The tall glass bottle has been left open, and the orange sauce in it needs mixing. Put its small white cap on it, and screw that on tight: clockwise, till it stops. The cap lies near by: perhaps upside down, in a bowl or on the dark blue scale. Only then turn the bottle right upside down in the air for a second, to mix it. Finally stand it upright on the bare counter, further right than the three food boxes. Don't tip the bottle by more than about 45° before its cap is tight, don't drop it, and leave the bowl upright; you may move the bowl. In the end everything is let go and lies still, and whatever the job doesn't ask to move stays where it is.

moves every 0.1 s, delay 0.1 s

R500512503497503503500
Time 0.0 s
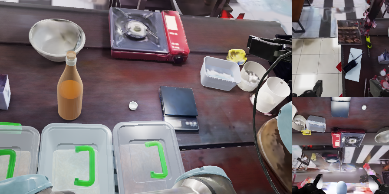C552 R581585361489555583401501486088 L347589326493589546599500514088

R500525506494506507500
R501546513487514516500
R501543513487514515500
R501557519481520523500
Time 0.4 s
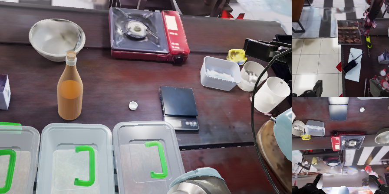C552 R581592362489560580401492493088 L347589326493589546599500514088

R501570524477526528500
R502584530472531534500
R499593534468535538500
R496597537466536540500
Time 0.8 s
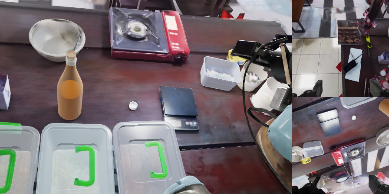C552 R582606367490570570405473513088 L347589326493589546599500514088

R489594541465537540500
R482590544464537541500
R472580549467534537500
R464573552471530533500
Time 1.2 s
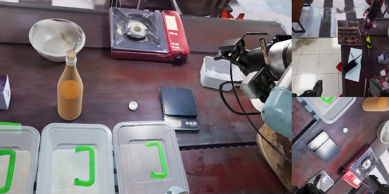C552 R579631378480585549432452555088 L347589326493589546599500514088

R452563557474527529500
R444555561476525526500
R434547565477524525500
R428541568478523525500
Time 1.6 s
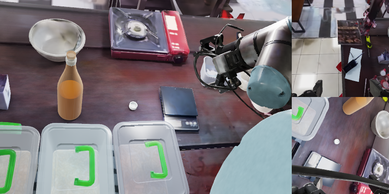C552 R569644390470588536455453576088 L347589326493589546599500514088

R423537570478522525500
R421535571479522525500
R424535566479522525500
R428536561479522525500
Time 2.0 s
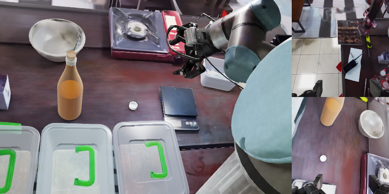C552 R549655408456586526483464592088 L347589326493589546599500514088

R439540547479522525500
R450543535479521524500
R467549515482518520491
R481554499485515517491
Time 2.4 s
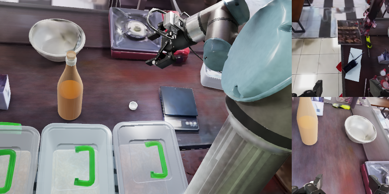C552 R535664419443580521507480598088 L347589326493589546599500514088

R499560478488512514483
R513565461490510512483
R525569448491510511484
R532571439491509510485
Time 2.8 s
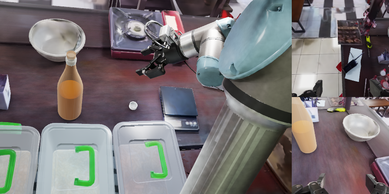C552 R535679413437575519518491598072 L347589326493589546599500514088

R528568443493508509489
R523564450494507508489
R510556467496505505500
R499549481497503503500
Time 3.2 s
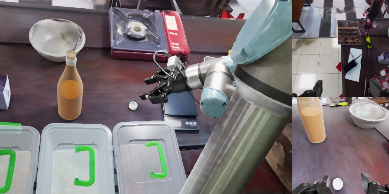C552 R542695400433572518525498597061 L347589326493589546599500514088

R496535491
R495523496
R496513498
R497506499
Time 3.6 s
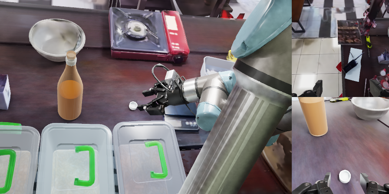C552 R541703398432571518526500597060 L347589326493589546599500514088

R498503499
hold
hold
hold
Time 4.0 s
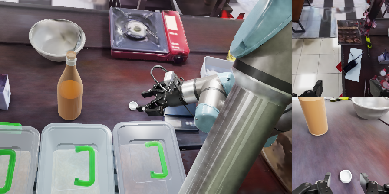C552 R541704398432571518526500597060 L347589326493589546599500514088

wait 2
R496506503500500500495
R491512505500500500495
R488516507500500500491
R487518508501500500491
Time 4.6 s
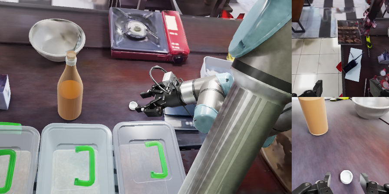C552 R539706398432571518526501597056 L347589326493589546599500514088

R489517507501500500492
R491515506501500500492
R492513504500500500493
R493512503500500500493
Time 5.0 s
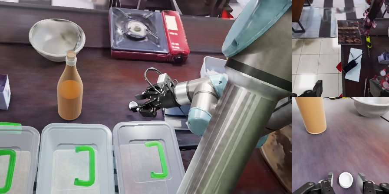C552 R536710400432571518526500597048 L347589326493589546599500514088

R495508503
R497505502
R499503502500500500460
R500501501500500500460
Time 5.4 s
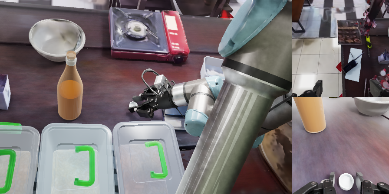C552 R535712400432571518526500597045 L347589326493589546599500514088

R500501501500500500460
hold
R500500501500500500471
R501500501500500500473
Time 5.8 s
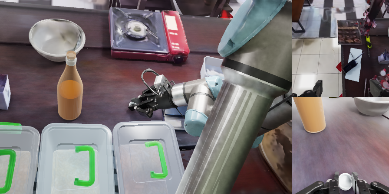C552 R535712400432571518526500597028 L347589326493589546599500514088

R501500500500500500473
R501500500500500500473
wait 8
R500493502498500493490
R500487503496501486490
R500486507492501475490
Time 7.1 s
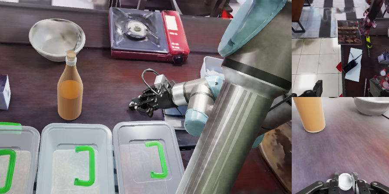C552 R536712400434573517526501597028 L347589326493589546599500514088

R499486510490502466490
R500488512488502459490
R500489513487503455490
R501490513486503452490
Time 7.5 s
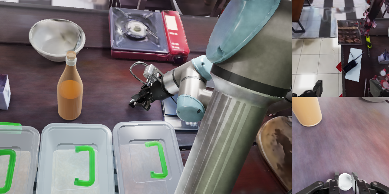C552 R536709402458590510528502596028 L347589326493589546599500514088

R501491513486503451490
R501492513486502451490
R501493513485502452490
R501497511484502452490
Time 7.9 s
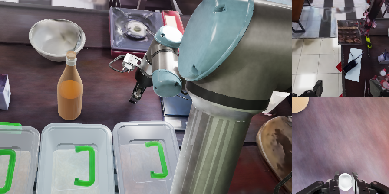C552 R536708405498600499531502595028 L347589326493589546599500514088

R501498511484502452490
R500500510484502452490
R500501510484502452490
R500504509486501457490
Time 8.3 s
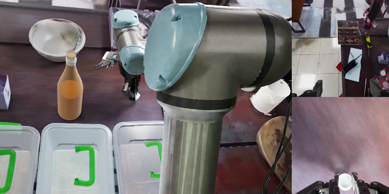C552 R537709408537592485534502594028 L347589326493589546599500514088

R499507507487501462490
R499508505491500471490
R498509503493500480490
R498509502496500488490
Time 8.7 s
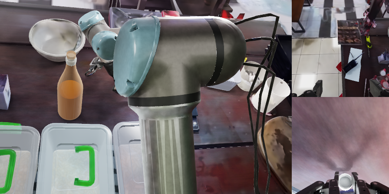C552 R537710409562575477535501594028 L347589326493589546599500514088

R498508501498500493490
R498506501499500497490
R498504500
R499503500500500499519
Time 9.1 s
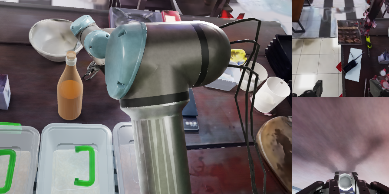C552 R537712409566571475535501594028 L347589326493589546599500514088

R499502500500500500519
R499501500500500500519
R498501500500499500519
R498501500500499500512
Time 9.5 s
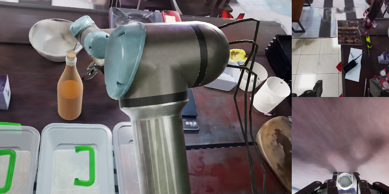C552 R537712409566571475535501594047 L347589326493589546599500514088

R499500500
hold
hold
hold
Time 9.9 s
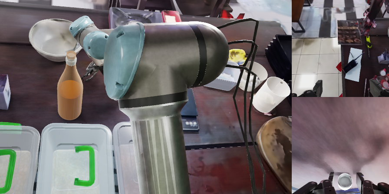C552 R537712409567571476534501594046 L347589326493589546599500514088

hold
R501489500500499504505
R501478500500497509505
R501470501500494514510
R502465501500491517510
R502470501497478520505
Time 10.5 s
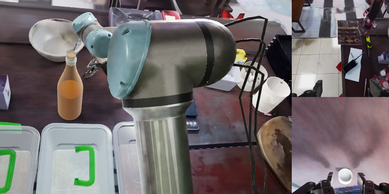C552 R537708409562575477531504595051 L347589326493589546599500514088

R502477501494466523505
R502484501492455525500
R502489501491448526500
R502492501490444527500
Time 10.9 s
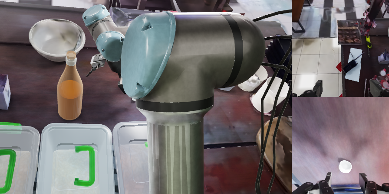C552 R537703409550586489500513599056 L347589326493589546599500514088

R501493501490442527500
R501494500491441527500
R501494500491441527500
R501495500491441527500
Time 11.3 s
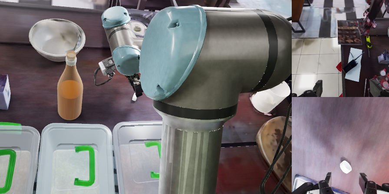C552 R538701409532595500451516586056 L347589326493589546599500514088

R502496500491441527500
R502496500494440525500
R503497500498440524500
R503498500507440520500
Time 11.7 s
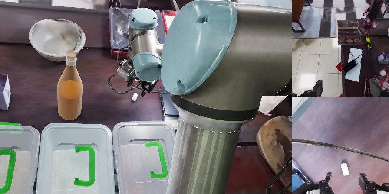C552 R538701409509600503414506550056 L347589326493589546599500514088

R504498500515441518500
R504499501522442516500
R505499500527442515500
R505500500529443514500
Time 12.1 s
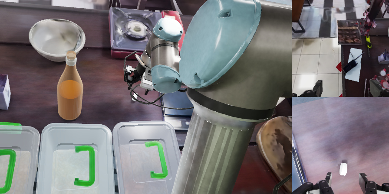C552 R539701409491599512401490508056 L347589326493589546599500514088

R505500499530443514500
R505500499531443514500
R505501498531443515500
R505502498531443515500
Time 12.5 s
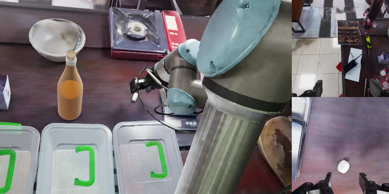C552 R540701409466590526414481452056 L347589326493589546599500514088

R506502498531443515500
R507506498528451513500
R508509497525458511500
R509515497521469509500
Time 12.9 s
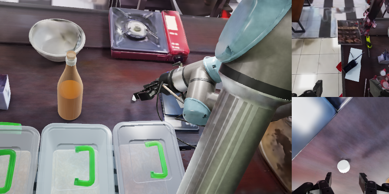C552 R541702408445580526443487419056 L347589326493589546599500514088

R509519498518477507500
R507516499512486505500
R505511499508492503500
R504506500504496501500
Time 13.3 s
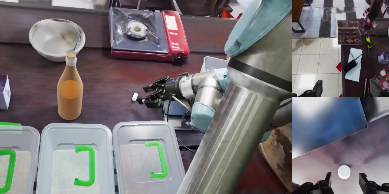C552 R542706407435572524463498407056 L347589326493589546599500514088

R503503501
R502502501
hold
hold
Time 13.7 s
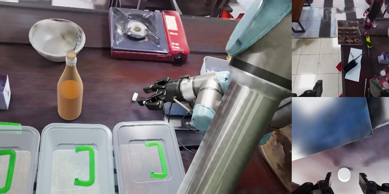C552 R543707407434571524466500406056 L347589326493589546599500514088

hold
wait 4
R495505501500500500495
R490511503500500500495
R488514504500500500491
